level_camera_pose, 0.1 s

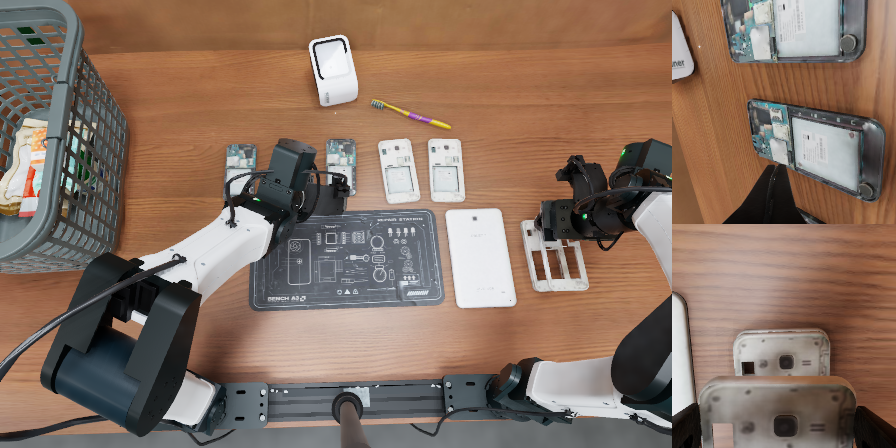R 404 708 236, -1 98 22, 100 1 1, 69. L -67 701 327, 12 76 64, -9 65 -75, 0. Camera 783, 0 95 32, 100 0 0
R601677309499598522600501501069 L483675332512576564491565425000

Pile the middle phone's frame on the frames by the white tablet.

R602683311497597525600501506058 L482671333512573567493568427000
